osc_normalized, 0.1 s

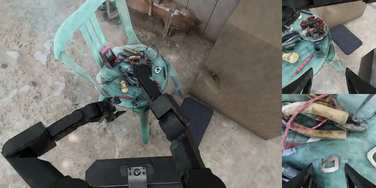R 646 -54 26, 44 -2 -90, -4 -100 1, 50. L 402 64 130, 31 -73 -61, -92 -38 -1, 52. Camera 63 -8 1180, 36 -2 -93, -5 -100 1

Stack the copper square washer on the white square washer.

[0.005, -0.007, -0.007, -0.009, -0.002, 0.002, 0.00, 0.000, 0.000, 0.000, 0.000, 0.000, 0.000, -0.03]
